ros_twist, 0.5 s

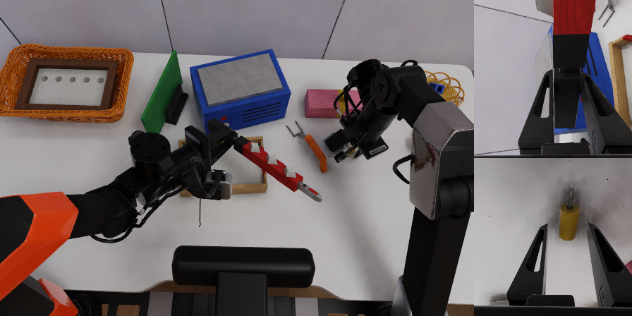R 382 -259 18, 0 0 -100, 87 50 0, 33. L 326 24 153, 65 -71 -27, -40 -3 -91, 22. Camera 18 8 744, 41 0 -91, 4 -100 2

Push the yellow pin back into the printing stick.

right_twist: {linear: {x: -0.002, y: 0.001, z: -0.010}, angular: {x: 0.00, y: 0.00, z: -0.01}}
right_gripper: {position: 0.000}
left_twist: {linear: {x: 0.000, y: 0.000, z: 0.000}, angular: {x: 0.00, y: 0.00, z: 0.00}}
left_gripper: {position: 0.000}
